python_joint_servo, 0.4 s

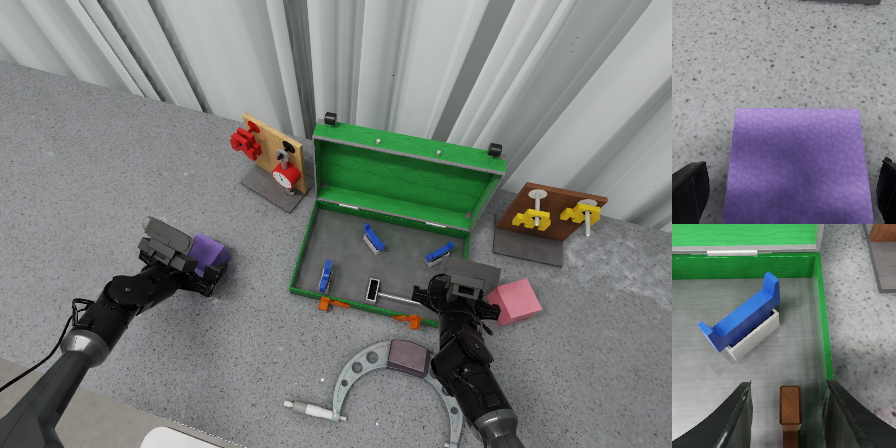R joints 28 107 -76 -48 28 67, 468 -116 53, 73 4 -69, 5 -100 0, 37. L joints 13 88 -48 -55 22 69, 382 350 48, 69 -14 -71, -19 -98 0, 91. Camera 156 12 807, 43 13 -89, 29 -96 0
right.servo_j([0.497, 1.861, -1.327, -0.841, 0.497, 1.172])
right.gripper.move(0.037)
left.servo_j([0.234, 1.537, -0.830, -0.955, 0.386, 1.198])
left.gripper.move(0.091)

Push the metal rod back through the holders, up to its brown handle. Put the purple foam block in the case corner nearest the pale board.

right.gripper.move(0.032)
left.servo_j([0.235, 1.533, -0.830, -0.952, 0.395, 1.197])
left.gripper.move(0.088)
